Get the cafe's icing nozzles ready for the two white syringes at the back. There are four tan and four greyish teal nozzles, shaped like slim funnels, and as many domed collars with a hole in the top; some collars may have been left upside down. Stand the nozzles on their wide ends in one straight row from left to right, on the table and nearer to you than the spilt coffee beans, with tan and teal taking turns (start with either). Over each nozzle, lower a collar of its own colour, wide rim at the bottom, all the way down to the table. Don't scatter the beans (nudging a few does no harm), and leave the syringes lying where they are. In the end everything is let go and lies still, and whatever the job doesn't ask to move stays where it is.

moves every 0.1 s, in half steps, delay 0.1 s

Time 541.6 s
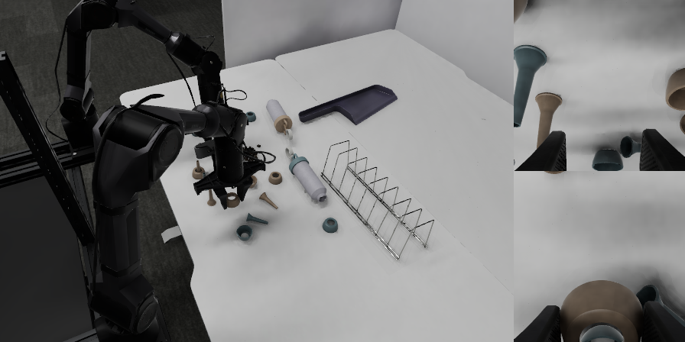C544 R486670400500600499589500545037 L478667435515582446596501529034

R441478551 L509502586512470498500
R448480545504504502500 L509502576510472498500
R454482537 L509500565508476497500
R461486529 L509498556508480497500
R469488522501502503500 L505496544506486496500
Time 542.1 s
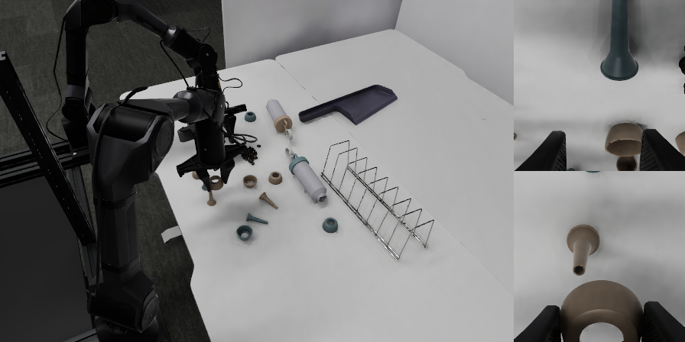C544 R476667410501600501589498545037 L479668449524585453588500547034

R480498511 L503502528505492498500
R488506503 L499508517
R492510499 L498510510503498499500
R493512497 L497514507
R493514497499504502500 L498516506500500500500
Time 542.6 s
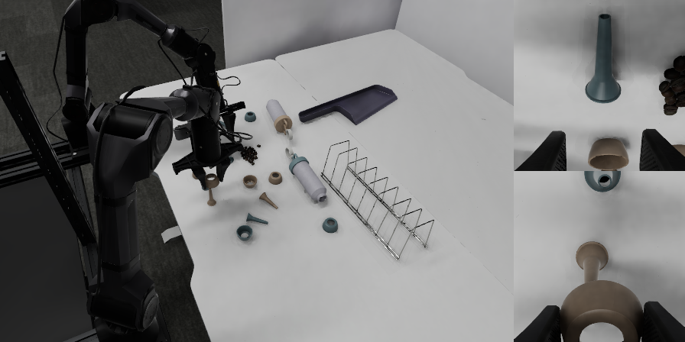C544 R474667411501600501589499545037 L479670453526586456586499550034

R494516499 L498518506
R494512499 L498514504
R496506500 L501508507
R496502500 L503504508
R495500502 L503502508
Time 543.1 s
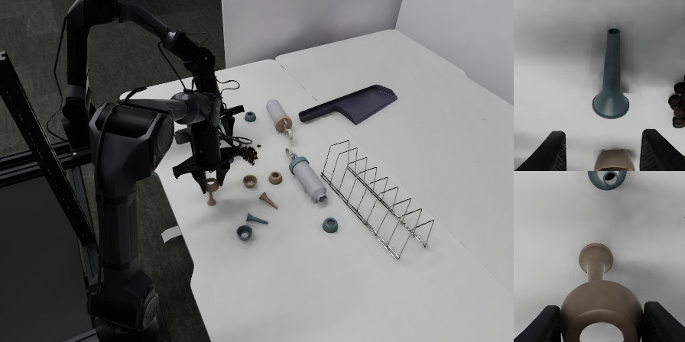C544 R474670410500600500589500545037 L478672452526586455587500550034

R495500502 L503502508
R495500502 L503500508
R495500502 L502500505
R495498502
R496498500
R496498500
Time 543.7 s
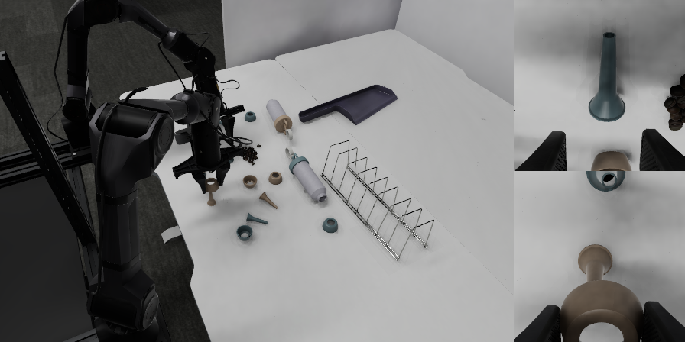C544 R474670410500600500590500544037 L479673453526586456586500550034

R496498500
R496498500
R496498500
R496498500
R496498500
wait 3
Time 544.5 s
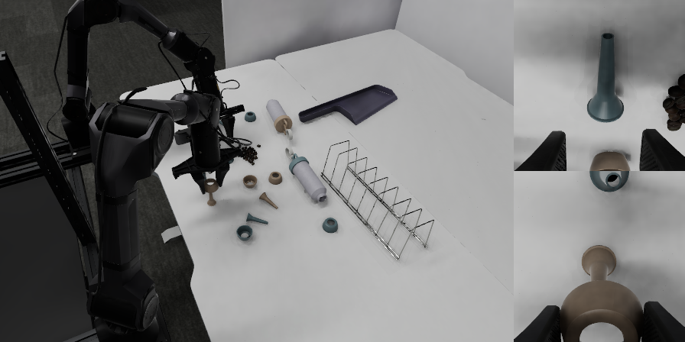C544 R473670410500600500590500544037 L479673453526586456586499551034

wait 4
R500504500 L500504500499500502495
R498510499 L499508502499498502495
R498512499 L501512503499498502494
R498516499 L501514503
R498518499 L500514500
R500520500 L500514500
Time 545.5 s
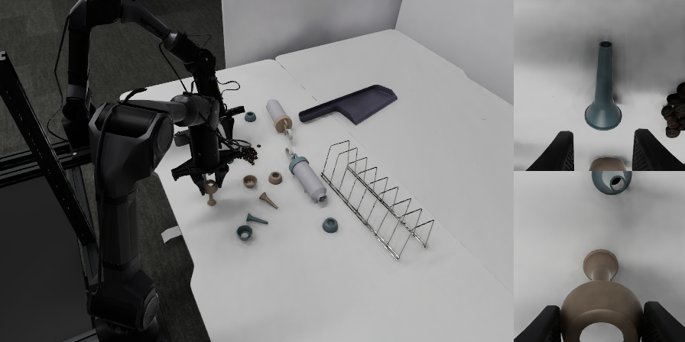C544 R473672410500600501590500544037 L479674454526586456586500551027

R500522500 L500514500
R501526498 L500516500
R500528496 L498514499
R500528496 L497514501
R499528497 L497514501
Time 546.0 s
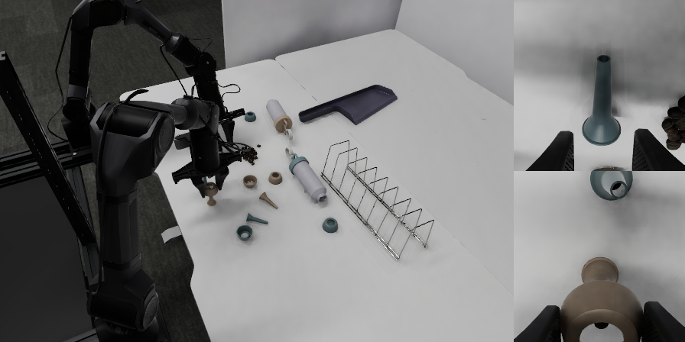C544 R473674411500600502590499544037 L479676454526586456586500551027

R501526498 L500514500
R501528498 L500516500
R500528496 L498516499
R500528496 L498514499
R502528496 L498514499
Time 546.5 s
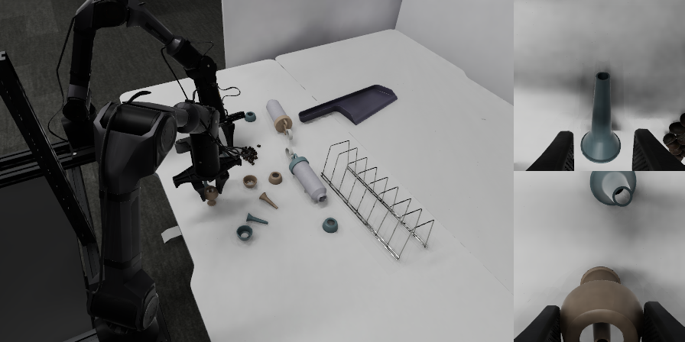C544 R473677411500600502590499544037 L479679454526586456586500551027

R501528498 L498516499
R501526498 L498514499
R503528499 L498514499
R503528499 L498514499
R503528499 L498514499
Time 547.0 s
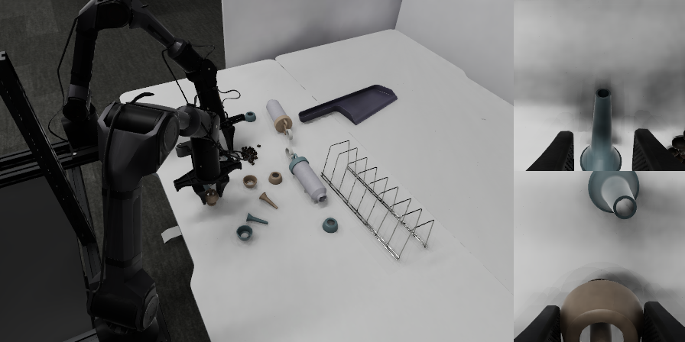C544 R473681411500600502590499544037 L479681454526586456586500551027

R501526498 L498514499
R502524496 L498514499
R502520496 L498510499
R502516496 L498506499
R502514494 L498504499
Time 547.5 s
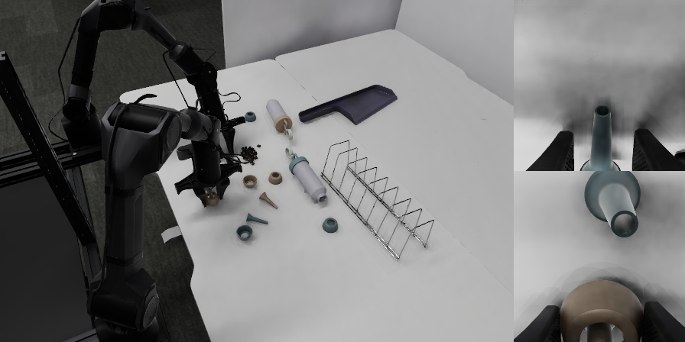C544 R473684411500600502590499544037 L479683454526586456586500551027

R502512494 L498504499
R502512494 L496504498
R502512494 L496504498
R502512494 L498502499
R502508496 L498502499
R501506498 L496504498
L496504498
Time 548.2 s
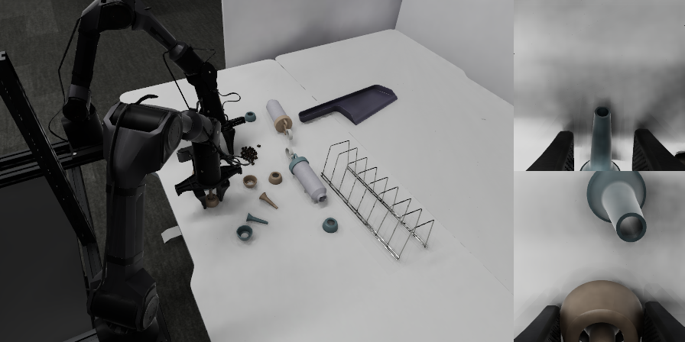C544 R473685411500600501590500544037 L479683454527586456586500551027

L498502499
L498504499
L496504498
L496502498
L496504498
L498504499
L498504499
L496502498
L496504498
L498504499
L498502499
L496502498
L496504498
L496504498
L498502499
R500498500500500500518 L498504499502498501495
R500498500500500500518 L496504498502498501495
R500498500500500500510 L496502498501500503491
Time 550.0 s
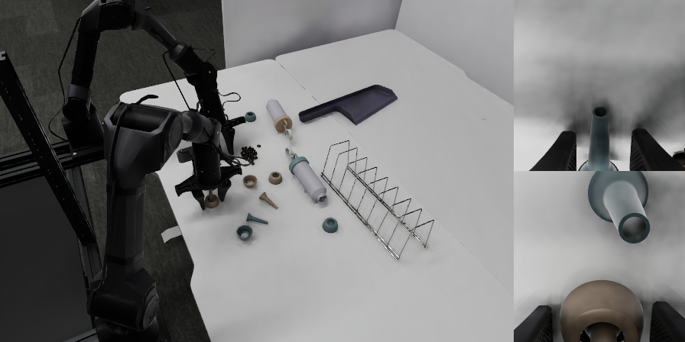C544 R473685411500600500590500544049 L479683454527586456586499552024

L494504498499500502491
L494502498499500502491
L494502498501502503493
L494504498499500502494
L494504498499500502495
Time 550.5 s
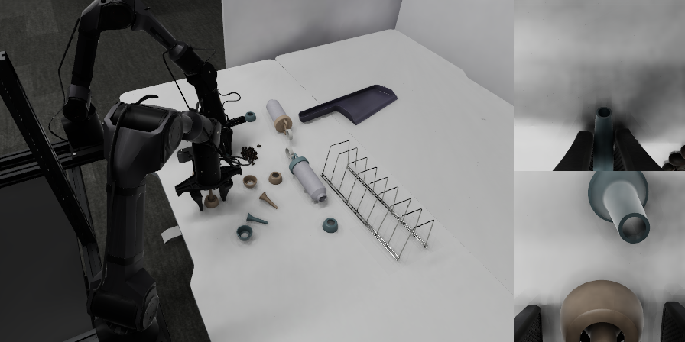C544 R473685411500600500590500544054 L480683454527586457585499552010

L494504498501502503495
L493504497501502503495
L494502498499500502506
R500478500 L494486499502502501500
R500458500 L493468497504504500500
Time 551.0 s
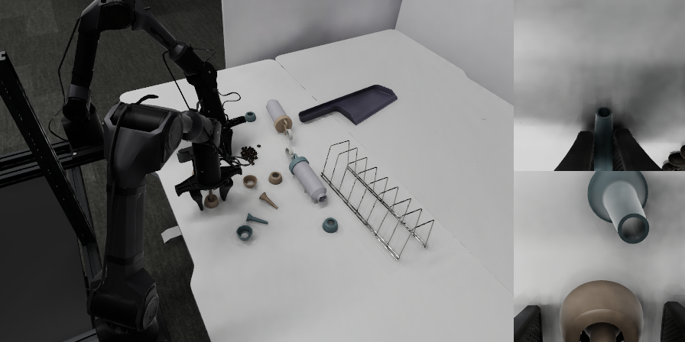C544 R473685411500600500590500544054 L480683454528586457585499552009

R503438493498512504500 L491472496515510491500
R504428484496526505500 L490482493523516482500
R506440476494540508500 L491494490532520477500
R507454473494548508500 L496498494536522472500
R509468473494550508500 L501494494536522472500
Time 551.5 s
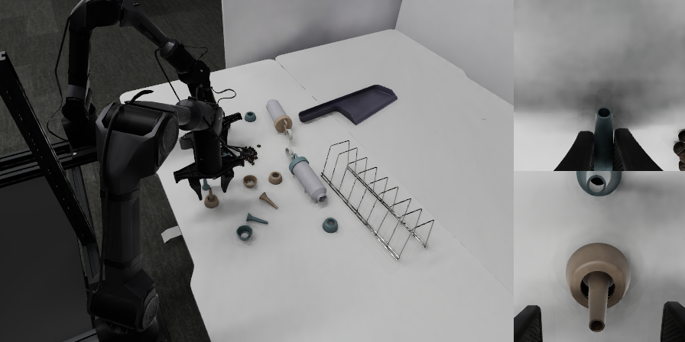C544 R473676410499600499594502535054 L477681454530588464588489546009

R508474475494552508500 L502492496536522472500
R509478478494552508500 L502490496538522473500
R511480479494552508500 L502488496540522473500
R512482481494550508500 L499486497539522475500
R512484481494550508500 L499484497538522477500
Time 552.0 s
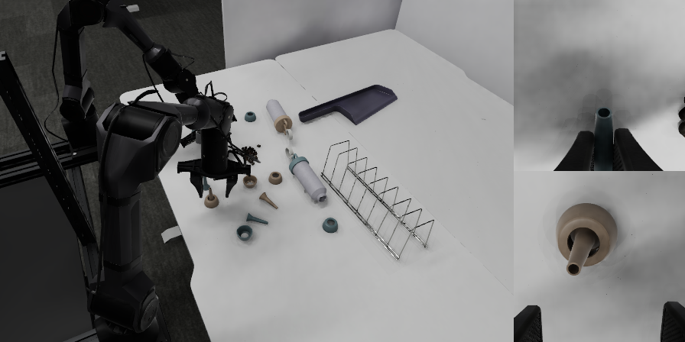C544 R476672405492600496600508497054 L476681453543589483589461523009

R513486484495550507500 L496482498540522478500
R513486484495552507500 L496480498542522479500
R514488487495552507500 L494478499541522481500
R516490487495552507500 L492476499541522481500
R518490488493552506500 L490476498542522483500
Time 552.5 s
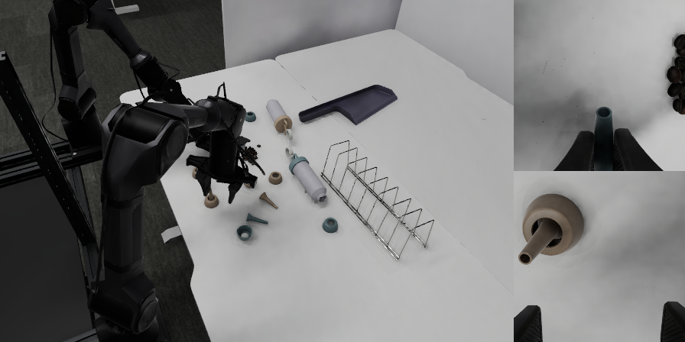C544 R479670402487599496592510462054 L474679453553585499585447497009

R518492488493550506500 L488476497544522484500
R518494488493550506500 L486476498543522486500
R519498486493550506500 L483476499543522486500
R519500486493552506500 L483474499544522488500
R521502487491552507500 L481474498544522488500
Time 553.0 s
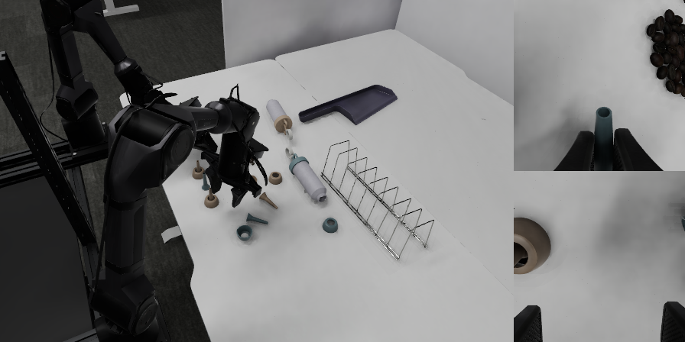C544 R483669400484599497576510435054 L471676453560579512578445470009

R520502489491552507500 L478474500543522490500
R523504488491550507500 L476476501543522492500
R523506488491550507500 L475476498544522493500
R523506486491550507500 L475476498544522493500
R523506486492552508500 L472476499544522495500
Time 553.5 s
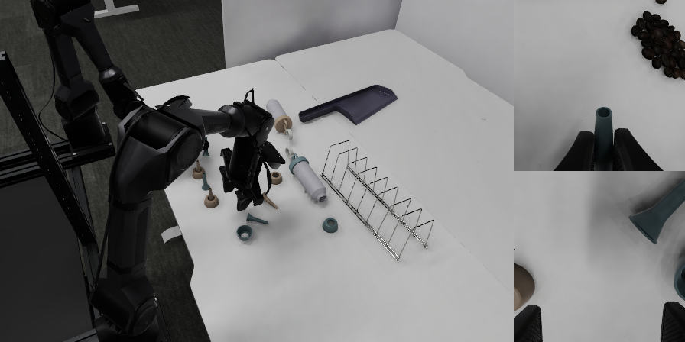C544 R489669399481598499545508411054 L465673452567569526567457440009

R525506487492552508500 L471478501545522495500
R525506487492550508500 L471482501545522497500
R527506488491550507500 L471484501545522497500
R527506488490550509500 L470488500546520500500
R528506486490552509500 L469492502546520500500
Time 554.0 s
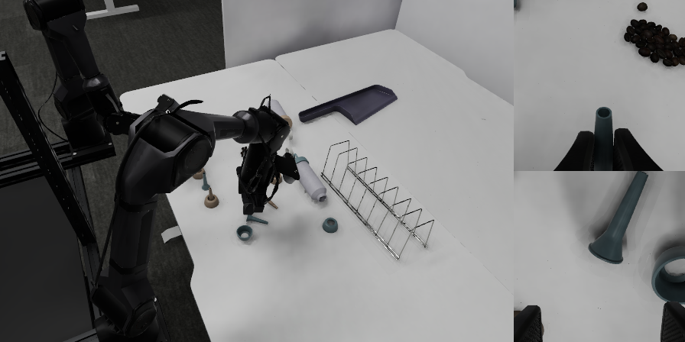C544 R495670397478598502511505401054 L459670452573559534556477420009

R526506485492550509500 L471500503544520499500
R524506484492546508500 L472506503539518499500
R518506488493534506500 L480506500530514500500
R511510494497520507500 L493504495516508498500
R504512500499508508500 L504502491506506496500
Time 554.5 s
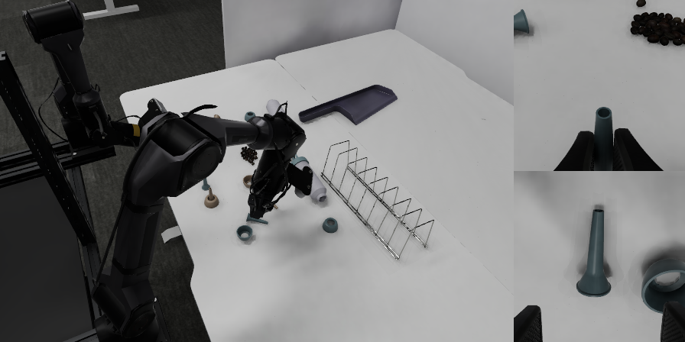C544 R500671395477597505481501402054 L453671452577551539545500411009

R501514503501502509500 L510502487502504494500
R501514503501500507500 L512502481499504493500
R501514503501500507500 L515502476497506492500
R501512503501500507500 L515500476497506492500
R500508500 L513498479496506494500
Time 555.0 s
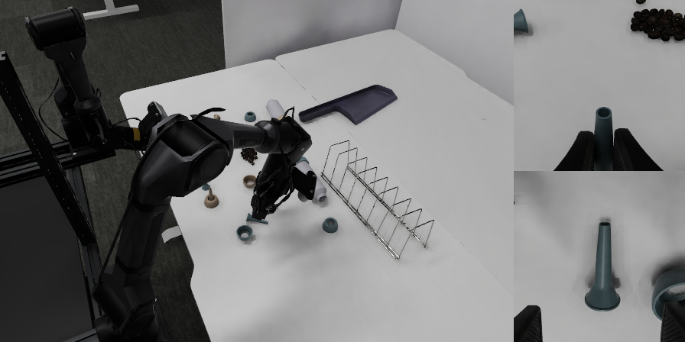C544 R502673396474596507478501402054 L454672452577549540545502411009

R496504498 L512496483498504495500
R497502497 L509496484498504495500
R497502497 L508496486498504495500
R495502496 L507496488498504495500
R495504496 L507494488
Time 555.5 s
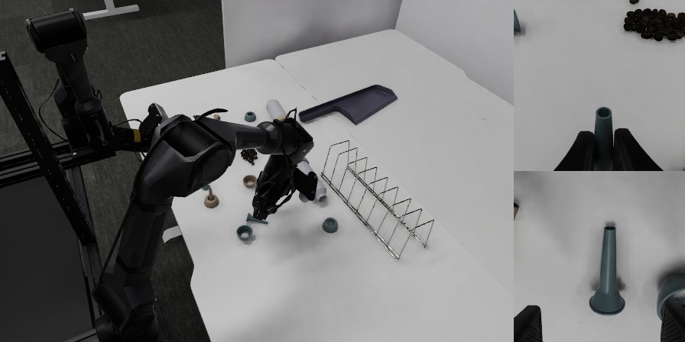C544 R502673396473596508478501403054 L454672451578549539544501410009

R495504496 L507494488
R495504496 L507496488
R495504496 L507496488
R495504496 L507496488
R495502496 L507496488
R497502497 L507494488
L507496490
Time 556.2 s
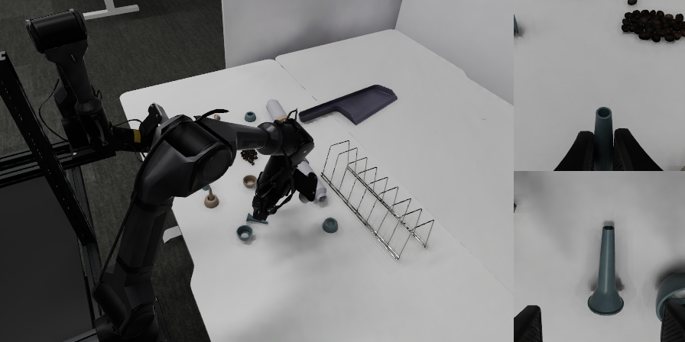C544 R502674396472596507478501402054 L454672451578549539544501410009

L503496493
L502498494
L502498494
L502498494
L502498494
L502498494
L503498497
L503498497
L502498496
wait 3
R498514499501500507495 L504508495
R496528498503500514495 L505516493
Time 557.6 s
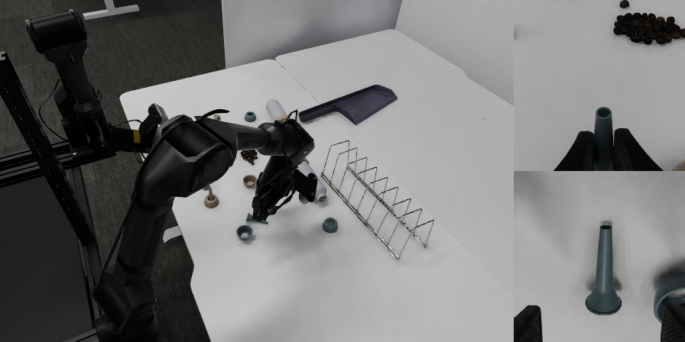C544 R502674396471596507478501402053 L455672450580548537543500410009

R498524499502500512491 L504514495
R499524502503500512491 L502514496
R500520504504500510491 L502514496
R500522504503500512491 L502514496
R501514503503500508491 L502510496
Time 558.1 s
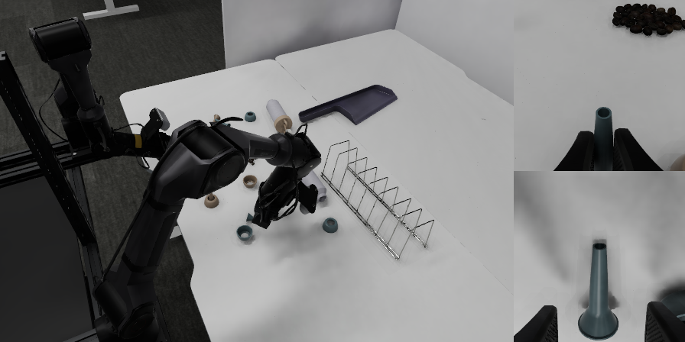C544 R501679395463593508478500403039 L455675449580548538543500410009

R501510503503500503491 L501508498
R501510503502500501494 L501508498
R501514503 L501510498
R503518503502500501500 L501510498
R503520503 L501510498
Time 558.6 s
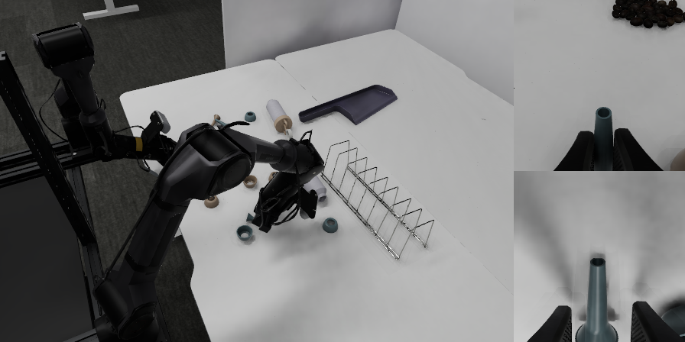C544 R500682395459591509478500402027 L455677449580548538543500410009

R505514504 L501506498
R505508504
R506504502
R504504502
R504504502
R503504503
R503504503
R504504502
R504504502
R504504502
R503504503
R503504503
